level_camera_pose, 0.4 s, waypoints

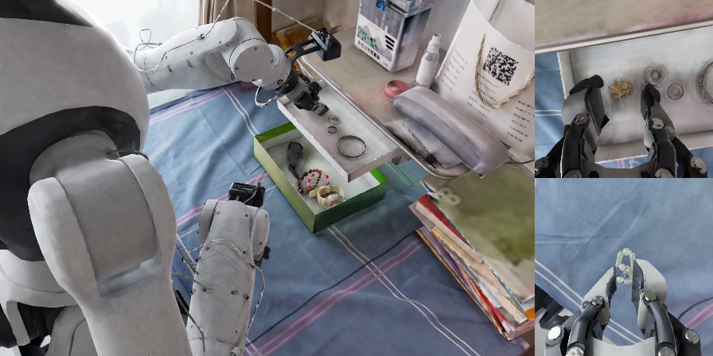R -31 867 522, 6 93 37, 98 0 -18, 17. L 113 686 785, 62 74 27, 41 0 -91, 38. Camera 920, 1 77 64, 100 -1 0
R492717380506593537598500482017 L528671446562574527541500409038

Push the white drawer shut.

R492717380506593537598500482000 L520663442573561531539500408033
